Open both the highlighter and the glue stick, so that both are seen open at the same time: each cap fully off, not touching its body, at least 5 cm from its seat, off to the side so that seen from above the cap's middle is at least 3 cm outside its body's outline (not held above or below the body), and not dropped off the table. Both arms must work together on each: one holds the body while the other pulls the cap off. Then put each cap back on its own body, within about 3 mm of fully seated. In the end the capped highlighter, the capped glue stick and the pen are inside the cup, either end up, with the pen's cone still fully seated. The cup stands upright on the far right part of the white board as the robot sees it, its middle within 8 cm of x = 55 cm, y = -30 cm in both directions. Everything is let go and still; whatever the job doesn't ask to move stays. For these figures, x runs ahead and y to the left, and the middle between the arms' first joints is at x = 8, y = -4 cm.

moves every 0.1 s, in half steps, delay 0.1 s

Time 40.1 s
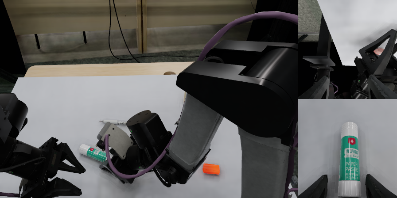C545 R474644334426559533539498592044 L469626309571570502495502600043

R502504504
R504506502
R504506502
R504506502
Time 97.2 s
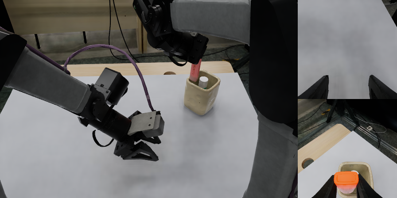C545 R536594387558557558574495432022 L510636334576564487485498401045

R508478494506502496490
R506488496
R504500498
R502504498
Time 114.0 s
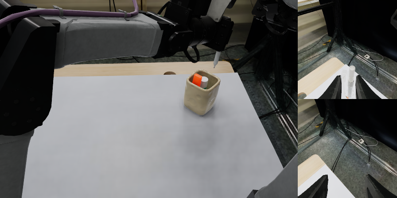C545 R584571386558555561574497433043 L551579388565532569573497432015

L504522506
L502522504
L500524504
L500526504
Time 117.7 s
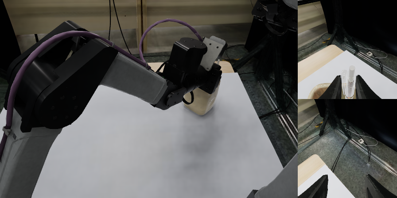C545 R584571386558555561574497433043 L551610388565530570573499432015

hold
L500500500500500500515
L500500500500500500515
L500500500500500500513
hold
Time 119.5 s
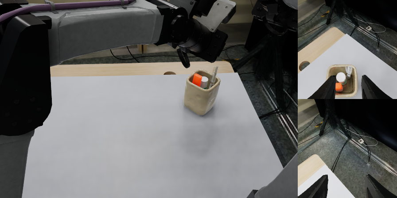C545 R584571386558555561574497433043 L543590380550568554573500431028

L462530460460498536500
L466524464471498527500
L473516473479498517500
L477510477488496509500
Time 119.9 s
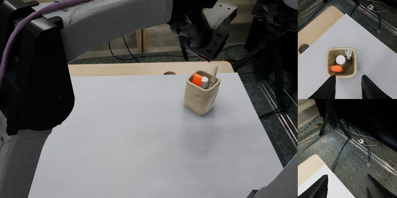C545 R584571386558555561574497433043 L540594377542578545573500431028

L485502485492496506500
L491496490494496502500
L490494492
L494492494
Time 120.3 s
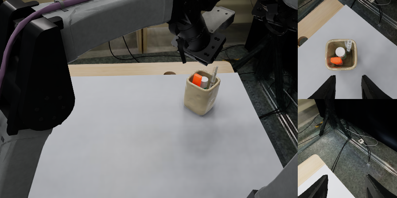C545 R584571386558555561574497433043 L538595375540581543573500432028

L498488498
L500490500
L500492500
L500496500
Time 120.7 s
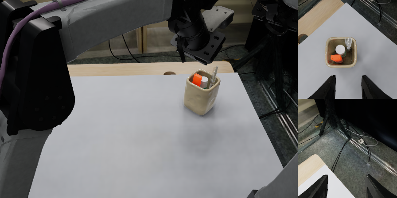C545 R584571386558555561574497433043 L538594375540581543574499433028

hold
hold
hold
hold
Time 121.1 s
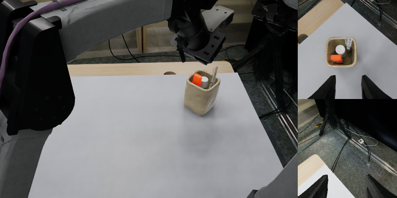C545 R584571386558555561574497433043 L538594375540581543574499433028

hold
hold
hold
hold
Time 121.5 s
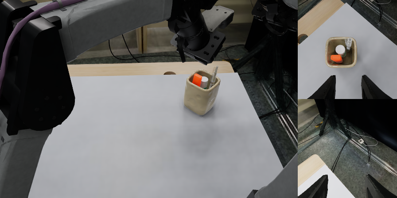C545 R584571386558555561574497433043 L538594375540581543574499433028

hold
hold
hold
hold
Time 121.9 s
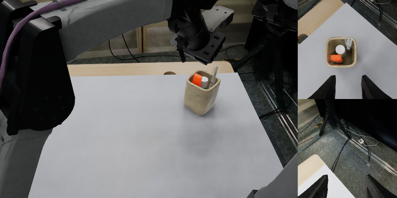C545 R584571386558555561574497433043 L538594375540581543574499433028

done
